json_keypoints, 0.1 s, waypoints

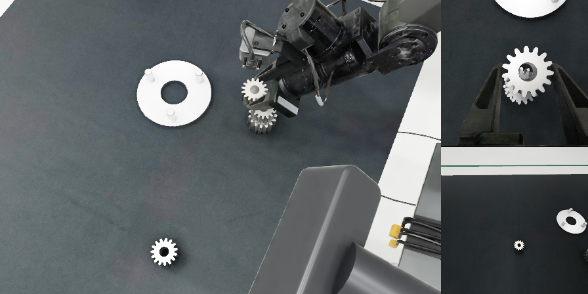R 333 60 100, 59 12 -80, 19 -98 0, 41. Camera 253 363 659, 15 -33 -93, -90 -43 0
{"arm": {"points": [261.9, 46.0, 195.1, 327.5, 90.1, 99.8, 339.0, 29.8, 99.5]}}

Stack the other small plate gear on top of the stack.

{"arm": {"points": [245.5, 44.8, 192.4, 315.6, 68.1, 97.4, 319.3, 48.4, 97.4]}}
